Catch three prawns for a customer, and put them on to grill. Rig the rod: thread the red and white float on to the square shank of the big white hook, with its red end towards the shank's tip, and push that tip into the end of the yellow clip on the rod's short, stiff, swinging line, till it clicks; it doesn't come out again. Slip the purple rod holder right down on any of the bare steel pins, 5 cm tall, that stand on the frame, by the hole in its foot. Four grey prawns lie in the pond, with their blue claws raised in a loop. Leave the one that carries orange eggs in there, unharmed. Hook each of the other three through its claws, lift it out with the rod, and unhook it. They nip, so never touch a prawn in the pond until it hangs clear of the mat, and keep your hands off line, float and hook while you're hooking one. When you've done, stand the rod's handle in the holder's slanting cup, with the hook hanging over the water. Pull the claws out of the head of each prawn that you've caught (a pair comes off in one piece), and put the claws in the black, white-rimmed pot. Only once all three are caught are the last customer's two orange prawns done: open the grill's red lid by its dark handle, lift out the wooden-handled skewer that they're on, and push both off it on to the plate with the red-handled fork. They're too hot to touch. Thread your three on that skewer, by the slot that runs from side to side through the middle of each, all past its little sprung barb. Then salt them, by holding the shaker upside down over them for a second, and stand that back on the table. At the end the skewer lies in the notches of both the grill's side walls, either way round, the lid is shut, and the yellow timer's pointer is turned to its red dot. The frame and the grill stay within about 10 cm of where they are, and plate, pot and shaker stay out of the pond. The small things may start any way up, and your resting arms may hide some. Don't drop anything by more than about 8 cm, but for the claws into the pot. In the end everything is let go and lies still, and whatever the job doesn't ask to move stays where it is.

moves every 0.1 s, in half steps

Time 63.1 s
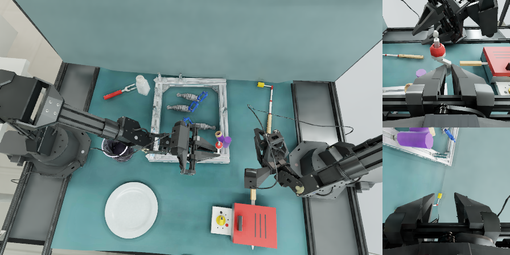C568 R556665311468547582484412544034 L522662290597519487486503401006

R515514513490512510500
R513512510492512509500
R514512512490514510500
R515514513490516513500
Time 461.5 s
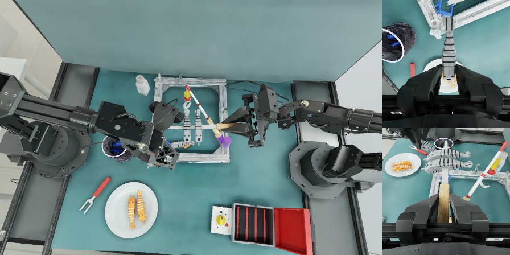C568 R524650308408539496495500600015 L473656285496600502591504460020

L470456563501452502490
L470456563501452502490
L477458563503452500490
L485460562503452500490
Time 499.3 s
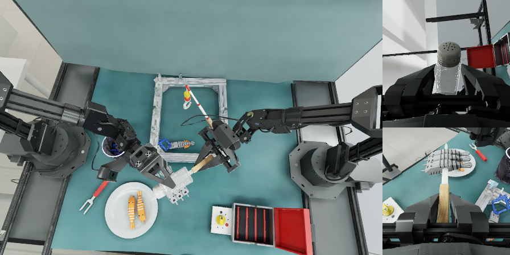C568 R506666280427540445441503581015 L493636266569503427513598517040

L497506502580498421490
L497504502581498418490
L500504503581498418490
L498506504580498421490
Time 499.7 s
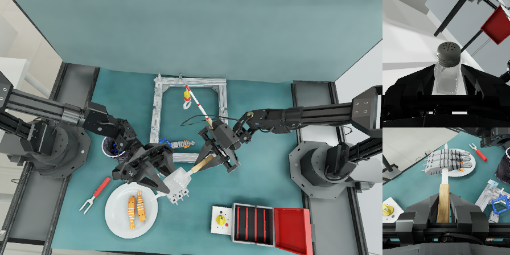C568 R506666280427540445441503581015 L492633266571503429558554561040

L498508504580498421490
L498506504581498418490
L497512500551500451490
L500518503518500484490
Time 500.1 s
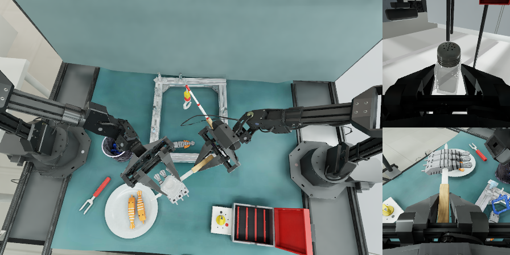C568 R506666280427540445441503581015 L491632264572501430570498572040

L498522501
L498522501
L497518502
L495514504
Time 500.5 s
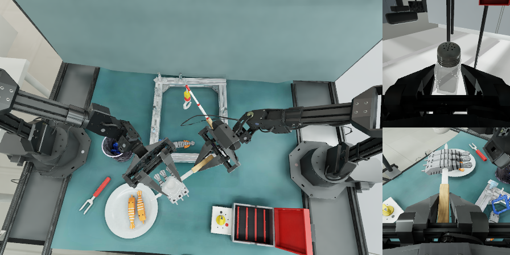C568 R506666280427540445441503581015 L491634264571501430570497571040

L495512504
L494510502
L494510502
L495512504
L495512504
L495510504
L494512502
L495512504
L495512504
L494510502
L494510502
L497504502
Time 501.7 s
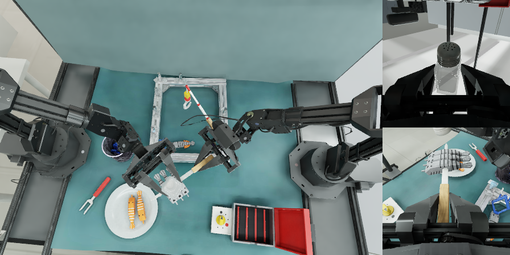C568 R506666280427540445441503581015 L491635264571501430570498571040

L497504502
hold
L497504502
L498504504
L497504502
hold
L498504501
L498504501
L498504501
L498502504
L497504502
hold
L498504501
L497492502
L498480504
L498480504469500532490
L499480506439498562490
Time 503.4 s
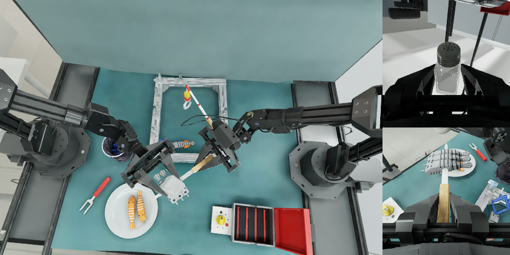C568 R506666280427540445441503581015 L491635265571503430569518570040

L501484504421498578490
L501486504419498582490
L501488502418500583490
L500488503418500583490
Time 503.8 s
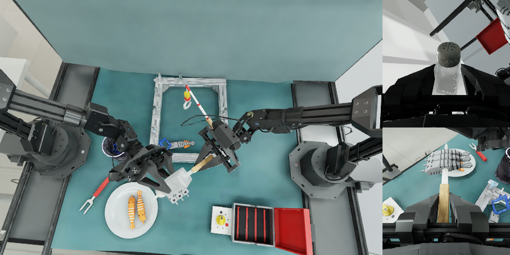C568 R506666280427540445441503581015 L492637266569505428539581544040

L500486503416498582490
L500486503416498582490
L500486503415498583490
L498488501416500584490
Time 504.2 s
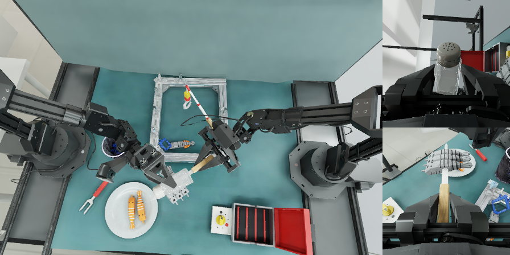C568 R506666280427540445441503581015 L492639266567504426486599493040

L500486500416500584490
L500486503418500583490
R527506489500486500490 L502486503420498579490
R556512477498472501490 L501486502423498577490
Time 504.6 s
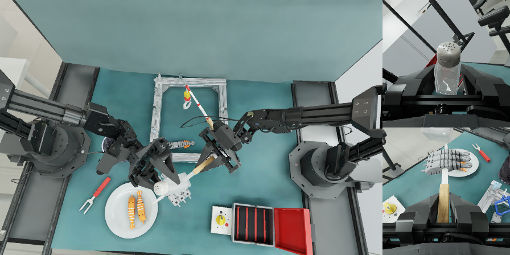C568 R509666278430539441436503577015 L490641264566503425439560448040

R552514483498476501490 L501484502448498550490
R558516483500476500490 L501484502448498550490
R567518479499470498490 L501484504435498563490
R555514483499476498490 L502484503449498549490
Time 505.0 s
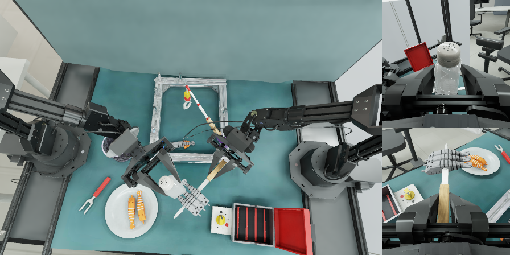C568 R519668274441538429424503565015 L489641263566501425425510434040

R549512488497478500490 L492488532479494521490
R550514487497478500490 L481494557496490505490
R555518483497476500490 L474498581501484502490
R541518488499484498490 L479498564501488502490
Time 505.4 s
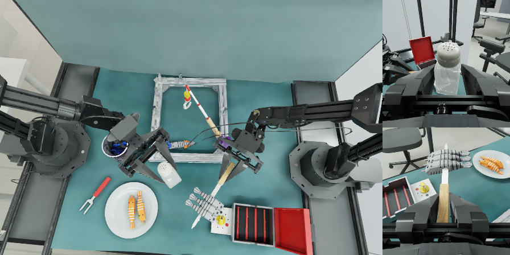C568 R527669271450537422416501554015 L486641272571501429429501429040

R541520488498482497490 L476502561501490502490
R549522485498478497490 L472508562502490503490
R556522485496476495490 L468514577502486503490
R543518487496482495490 L478508560501488502490
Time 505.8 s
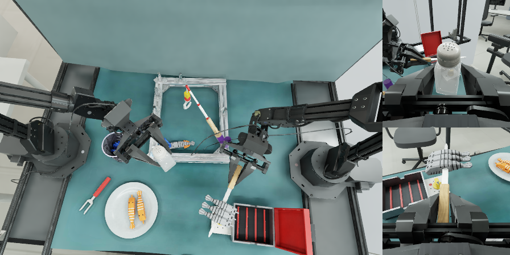C568 R534670268461537416409501542015 L482643283576504435435500424040

R544520489496482495490 L477512558501488504490
R551522484496480495490 L472514562501488504490
R558522483498476497490 L470518576504486505490
R546520488496482495490 L477514558502488503490
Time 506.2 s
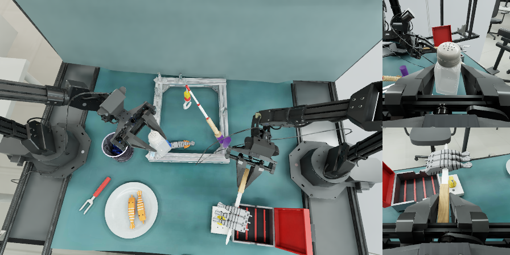C568 R542672266472537411405501530015 L478646294580506441440500420040

R546518488496482495490 L477516555501490504490
R551520484496480495490 L473520561501490504490
R557520482496476495490 L472524575501486504490
R545518486496482495490 L477520558501488504490
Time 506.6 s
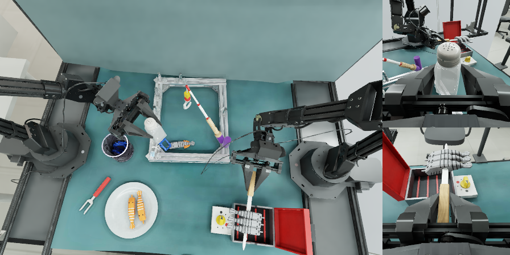C568 R550674263483536408402500518015 L474648305584508446446500416040

R539524485496486495490 L477526555500488507490
R537532486496486495490 L476530561500488507490
R539536485496484495490 L473534573500486507490
R531530488496488495490 L478528557501490504490
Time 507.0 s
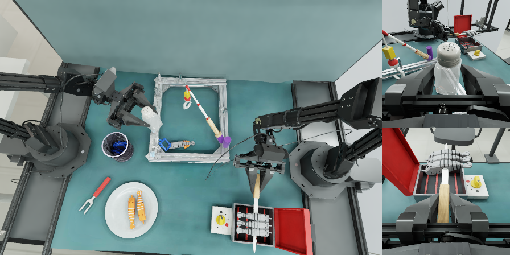C568 R554678262490535407401500511015 L471652316587511453452499412040

R521520491497494492490 L476530554501490504490
R515512493498496494490 L475532559501488504490
R511508494498498494490 L472536572500486507490
R511508494498498494490 L479528554499490506490
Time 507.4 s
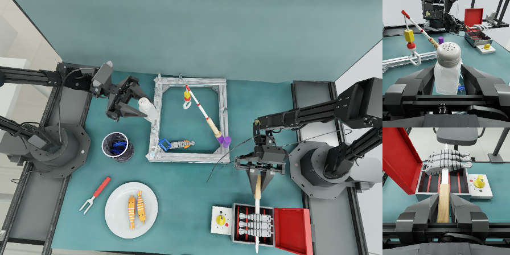C568 R555679262491535407400500509015 L466657326590513459459498409040

R511508494 L480528556501490504490
R511508494 L480530563502490503490
R511508494 L476532577504486505490
R509508496 L482524562502488503490
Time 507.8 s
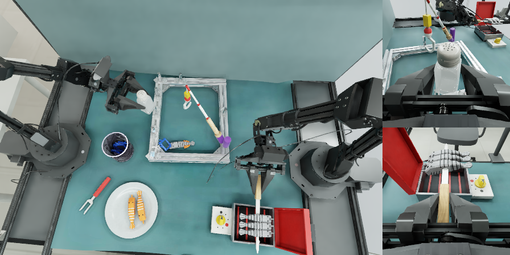C568 R556679262492535407400501509015 L463663336592516465465497406040

R508506497 L482524559502490503490
R506504498 L479530564505490504490
R506504498 L476536577504486505490
R504502499 L479526559502488503490
